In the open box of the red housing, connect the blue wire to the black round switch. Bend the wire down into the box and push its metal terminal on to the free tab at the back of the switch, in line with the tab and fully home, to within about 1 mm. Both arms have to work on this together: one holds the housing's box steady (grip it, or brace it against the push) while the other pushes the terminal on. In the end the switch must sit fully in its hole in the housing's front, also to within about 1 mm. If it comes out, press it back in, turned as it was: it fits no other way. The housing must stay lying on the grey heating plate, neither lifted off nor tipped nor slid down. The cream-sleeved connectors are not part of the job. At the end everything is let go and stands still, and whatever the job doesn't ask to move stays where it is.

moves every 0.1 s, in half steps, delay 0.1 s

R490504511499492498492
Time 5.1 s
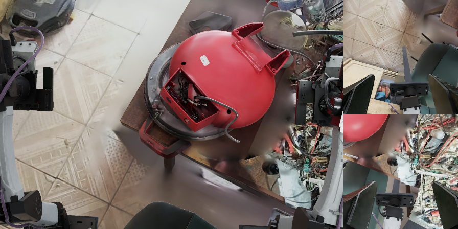C570 R587751341500589546600501498087 L414752351505590543600498493087

R481508523497484495492
R464514541497472490486
R451518555496462486491
R443516560500456481486
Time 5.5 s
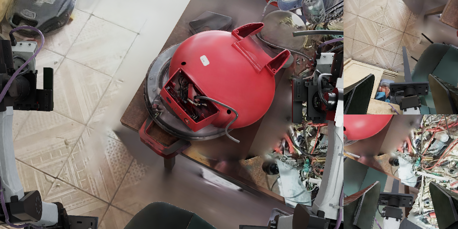C570 R581754346496591542600500509071 L414752351505590543600498493087

R441512561502454480491
R463502543505468485494
R462502542505470485491
R455506541504468484491
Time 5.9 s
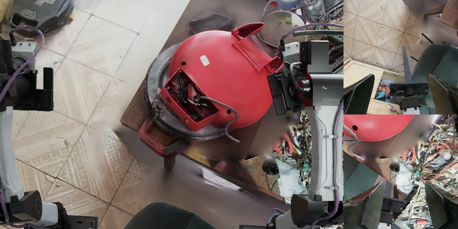C570 R571758353494591540595493530057 L414752351505590543600498493087

R459504537503472486495
R448510538503468486491
R447510537505466485492
R457506533505470485495
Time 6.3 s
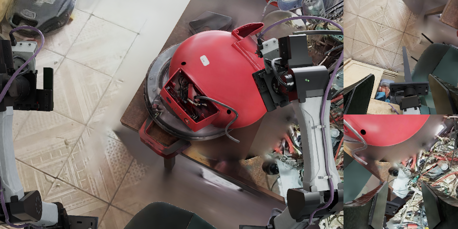C570 R564760357493592538589489543047 L414752351505590543600498493087

R442508532505468485491
R441512533505466485491
R445508529506470487494
R438512526504468488491
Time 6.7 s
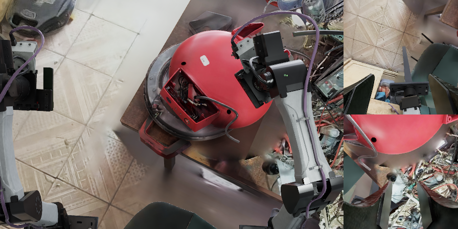C570 R553764361491592537580485558039 L414752351505590543600498493087

R437512527505468485491
R442510524506470487495
R435514520505468485491
R431516518505468485492
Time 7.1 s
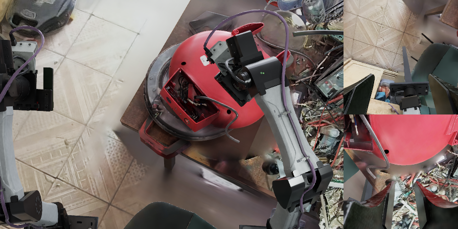C570 R541767363490593536567480571025 L414752351505590543600498493087

R436512518506470487494
R430516512506468487491
R433514510506468487491
R433514510506470487495
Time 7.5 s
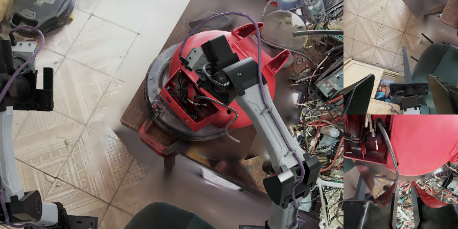C570 R531771364489593534556477580015 L414752351505590543600498493087

R455508511506478491500
R465506507506482491500
R471504506506484491500
R467506504506484491500
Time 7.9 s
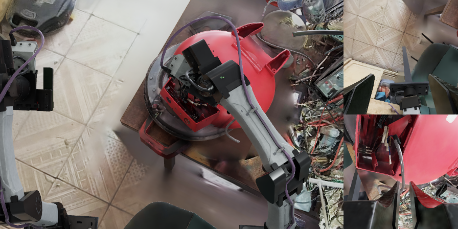C570 R524772364489593535547474585014 L414752351505590543600498493087

R466510502504484491500
R473508505503486493500
R481506507503490493500
R481502507504490495500
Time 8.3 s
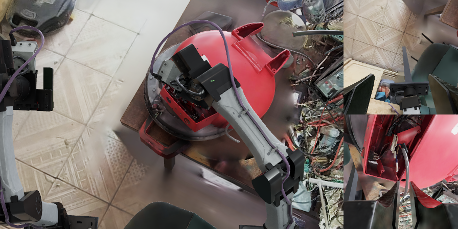C570 R519775363489593534540473588014 L414752351505590543600498493087

R480500505506490494500
R477500505504490495500
R480500505504490495500
R487500506504494495500
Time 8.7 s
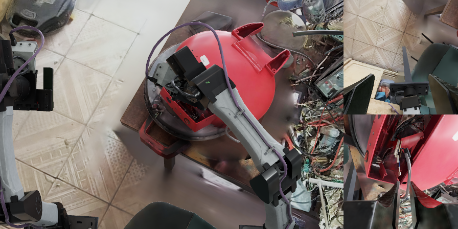C570 R516775363488593535537472589014 L414752351505590543600498493087

R494498506504496495500
R496498505502496496500
R496498505
R496498505
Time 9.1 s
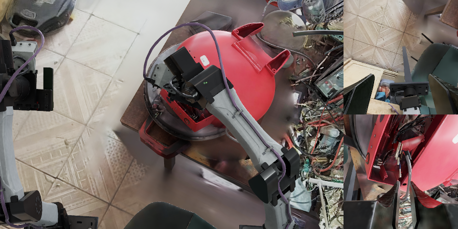C570 R516775363488593535536471589014 L414752351505590543600498493087

R496498505
R496498505
R496498505
hold
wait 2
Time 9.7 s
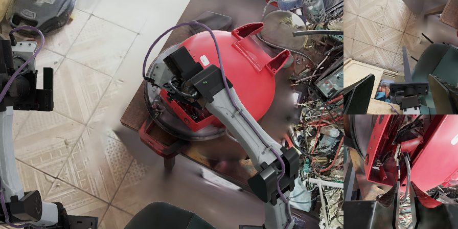C570 R516775364488593536535471589014 L414752351505590543600498493087

hold
hold
R503500498
R505502497
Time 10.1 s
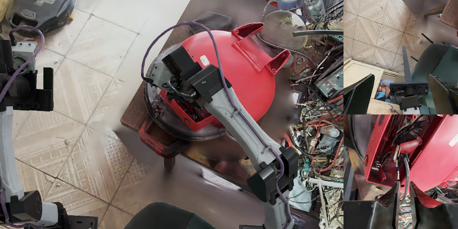C570 R515775364488593536535470589014 L414752351505590543600498493087

R504502495
R504502495
R505506497496508498500
R506508499496516498500
R509516499491530496500
R512522497488542496500
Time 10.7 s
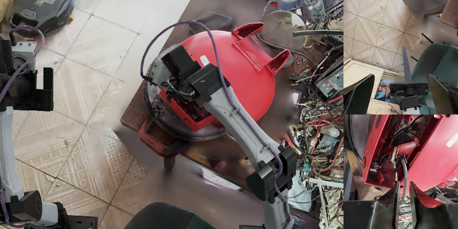C570 R515775366490592537538469587014 L414752351505590543600498493087

R517530494487548494500
R523538488483552491500
R524540486485548490500
R522536487485544490500
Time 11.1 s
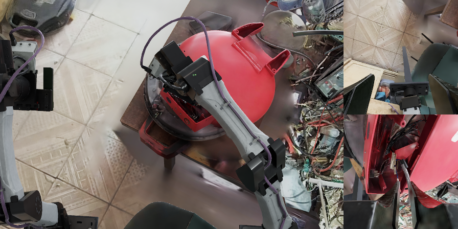C570 R514780368499594534553472580014 L414752351505590543600498493087

R524530486488536491500
R521522485489528493500
R523520484489522493500
R519518486490518492500
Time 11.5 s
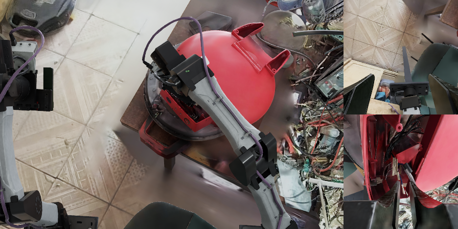C570 R515784367505595530562473574014 L414752351505590543600498493087

R518520487490514492500
R519520489490512492500
R519516489491512494500
R519512489492510495500
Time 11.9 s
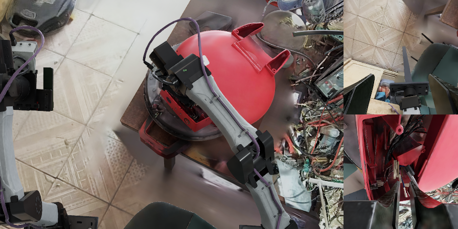C570 R515787367508596528563473573014 L414752351505590543600498493087

R516508488492510495500
R516506488492508495500
R516506488492508495500
R518506487492508495500
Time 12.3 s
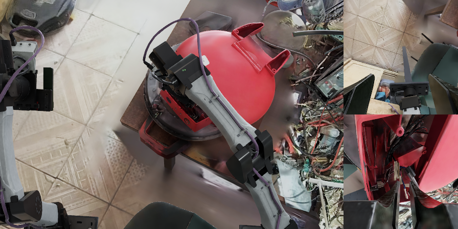C570 R515787367508596528563474573014 L414752351505590543600498493087

R518506487493508497500
R516506488493508497500
R516506488493508497500
R515506486493508497500
R515506486493508497500
R515506486493508497500
R516506488493508497500
R516506488493508497500
R515506486493508497500
R516506488492506495500
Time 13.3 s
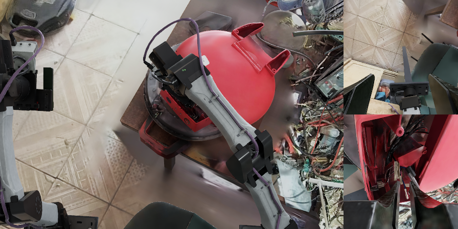C570 R515787367508596528564474572014 L414752351505590543600498493087

R516506488492506495500
R516506488492506495500
R514506489495506496500
R513506490495506496500
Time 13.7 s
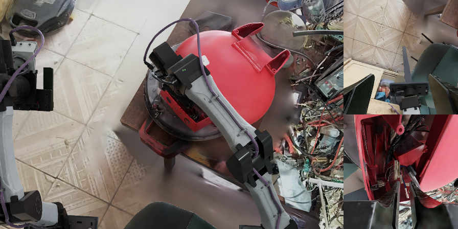C570 R515787366509596527564474572014 L414752351505590543600498493087

R514506492495506496500
R514504492495504496500
R514504492495504496500
R514506492495504496500
R514506492495504496500
R514504492495504496500
R514506492495504496500
R514506489495502496500
R514506489492502495500
R514506489494502494500
R514502492495502496500
R514502492495502496500
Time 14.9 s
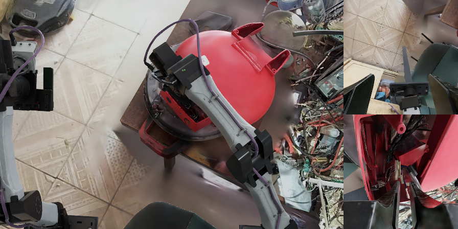C570 R516788366509596526564474572014 L414752351505590543600498493087

R514502492495502496500
R514502492495502496500
R514502492495502496500
R514502492495502496500
R510502494
R509502495
R505502497
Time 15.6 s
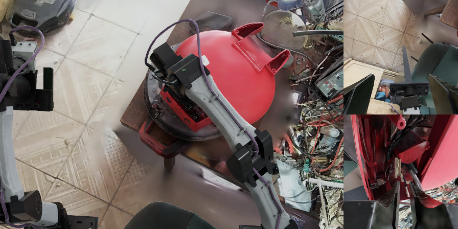C570 R517788365511596525564475573014 L414752351505590543600498493087

R503502498
hold
hold
hold
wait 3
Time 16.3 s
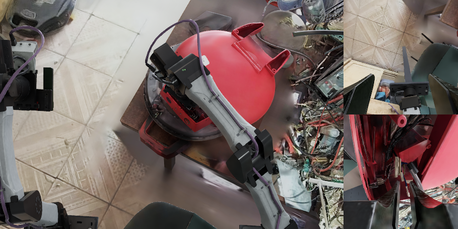C570 R517788365511596524564475573014 L414752351505590543600498493087

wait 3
R502500499
R503500501
hold
R499492503
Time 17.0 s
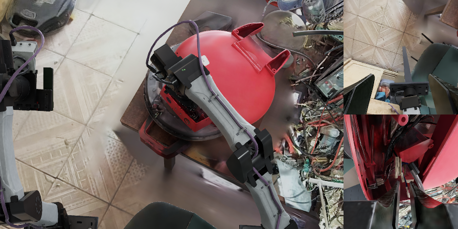C570 R518789364512597523564475573014 L414752351505590543600498493087

R498492504
R498492504
R498490504
R498490504
R498490504
R498490504
R497490502
R497492502
R497492502
R495490503
R496488505
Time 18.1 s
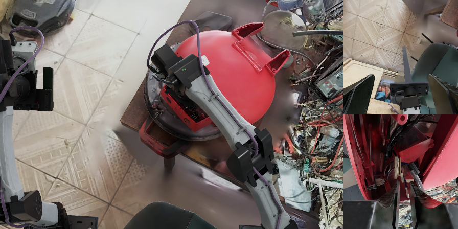C570 R518790364513597522564475573014 L414752351505590543600498493087

R496488505
R496488505
R496488505
R496488505
R496488505
R496488505
R496490505
R496490505
R496490505
R496490505
R496490505
R496490505
R496490505
R495490503
R496492505
R495494503
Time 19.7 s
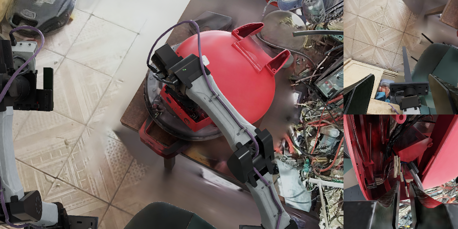C570 R518789364512597523564475573014 L414752351505590543600498493087

R495496503
R495496503
R495496503
R498496504
R495496503
R497496502
R497496502
R497496502
R497496502
R497496502
R497496502
R497496502
R497496502
R497496502
R497496502
R498496501
R498496501
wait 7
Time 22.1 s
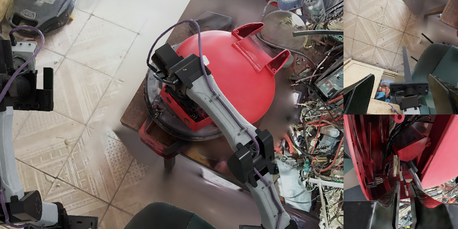C570 R518788365512597523564475573014 L414752351505590543600498493087

hold
R500500500499500498486
R500500500499500498486
R500502500499500498494
R502510496
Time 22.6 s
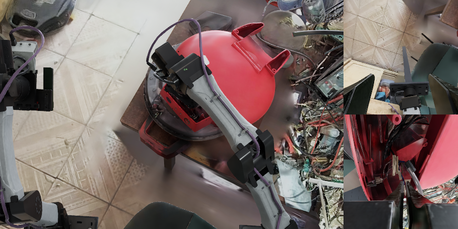C570 R517787365510596525564474572003 L414752351505590543600498493087

R502512496
R502512496
R502512496
R502512496
R502512496
R502512496
R502510496
R502510496
R504510495
R505510497
R505510497
R504510495
R502510496
R502510496
R504510495
R504510495
R505510497
R505510497
R504510495
R502510496
R502510496
R505510497
R505510497
R504510495
R502510496
R502510496
R505510497
R504510495498500501498
R504510495501500502498
R502508496507500508498
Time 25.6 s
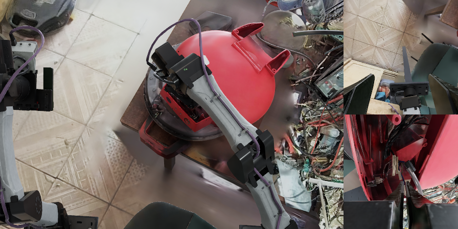C570 R518789365511596524564474572003 L414752351505590543600498493087

R499496498513500513498
R497488502517500516498
R496484505515500517498
R494490506511500514498
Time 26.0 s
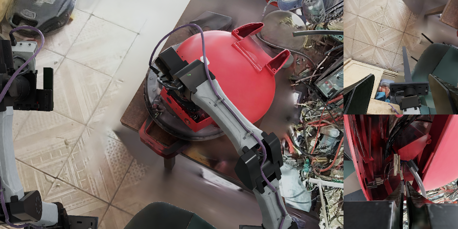C570 R519788364507595529565473571003 L414752351505590543600498493087

R494496506506500510498
R495500503504500507514
R495500503501500506511
R495500503501500506508
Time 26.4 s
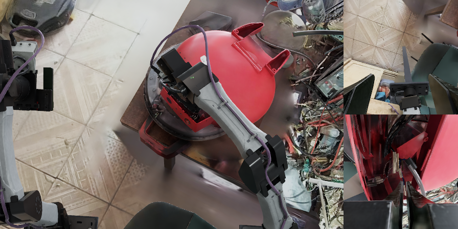C570 R519788364506595531566473571014 L414752351505590543600498493087

R497498502
R497498502
R497498502
R497498502498500508500
R497498502496500509500
R496500500490502511500
R493500500485502514500
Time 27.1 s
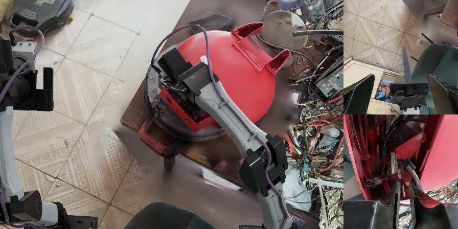C570 R519788365505595531567474570014 L414752351505590543600498493087

R490502499480500517500
R495518491473500514500
R496534486466500509500
R496540481463498508500
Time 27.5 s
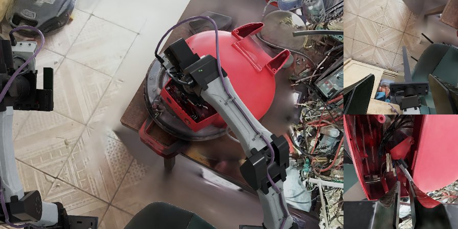C570 R518784367497596529570481569014 L414752351505590543600498493087

R495536480467498508500
R498532478469498507500
R496526479474496504500
R494526483479496504500
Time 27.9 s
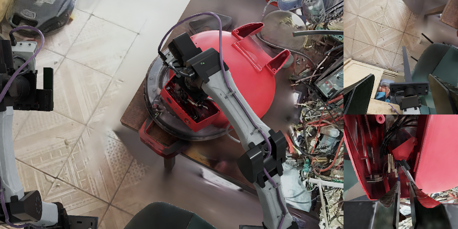C570 R518784367494598521572490569014 L414752351505590543600498493087

R496528481482496501500
R497530483482496501500
R498530485484496500500
R498530485484496500500
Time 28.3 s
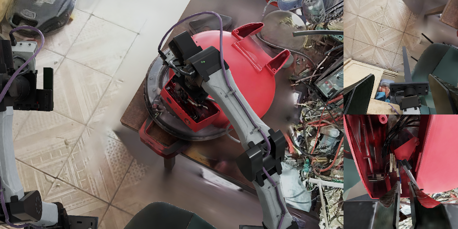C570 R518784367493598520571491569014 L414752351505590543600498493087

R499528487485496498500
R499530487485496498500
R499528487486496499500
R497528488486496499500
R497528488486496499500
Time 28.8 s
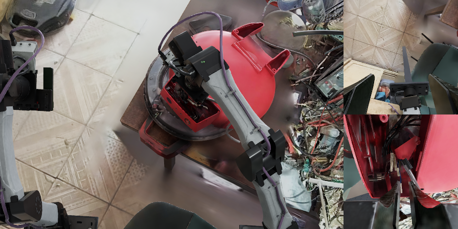C570 R518784366493598520571491569014 L414752351505590543600498493087

R497528488486496499500
R497528488486496499500
R497528488486496499500
R498526489486496499500
R500520493490496499500
R501510495495498499500
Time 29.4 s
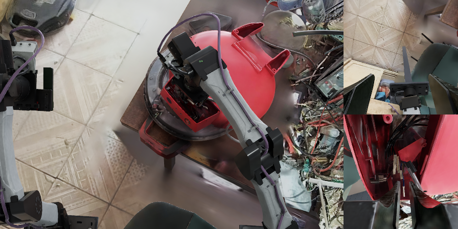C570 R518788365494599514571495570014 L414752351505590543600498493087

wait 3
R505500492497500499500
R507502489493500497500
R508502490493500497500
R506502491
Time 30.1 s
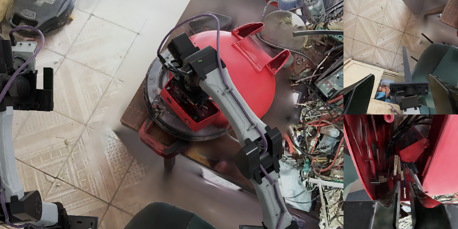C570 R518788364494599512571495571014 L414752351505590543600498493087

R503502498
hold
hold
hold
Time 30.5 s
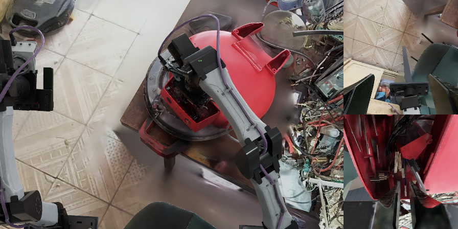C570 R519788363495599511571496571014 L414752351505590543600498493087

hold
hold
hold
hold
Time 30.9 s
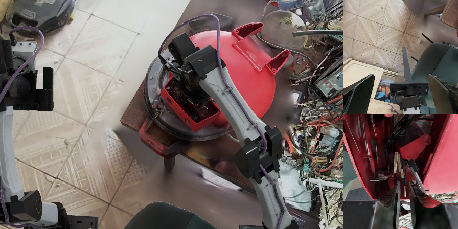C570 R519788364495599511571496571014 L414752351505590543600498493087

hold
R500500500500500500486
R500500500501500502486
R500500500500500500496
